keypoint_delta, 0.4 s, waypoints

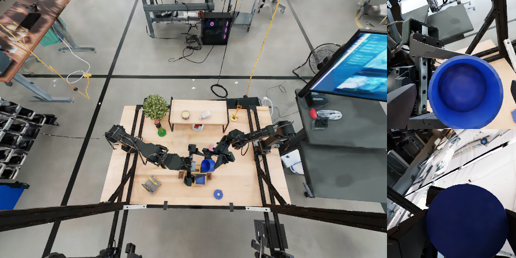R 78 712 133, -56 -21 -80, 69 -65 -31, 60. L 50 687 129, 93 36 -1, -12 30 -95, 78. Camera 1037, 0 91 42, 100 0 0

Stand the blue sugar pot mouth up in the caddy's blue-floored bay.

R500500500508492497492507504 L503501501503492525497509471
